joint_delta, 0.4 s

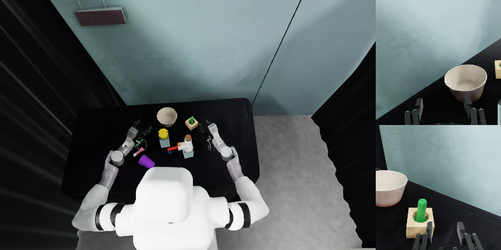R joints 14 32 -28 -79 23 -5 7, 582 -163 95, 88 43 -21, 47 -86 20, 42. L joints -12 40 26 -91 -24 -2 -10, 549 201 141, 88 -45 -17, -48 -85 -23, 72. Camera -96 -48 1296, 49 -1 -87, -1 -100 1

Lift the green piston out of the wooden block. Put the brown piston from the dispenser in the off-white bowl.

R540450495553576518584494 L418566515427390593253477
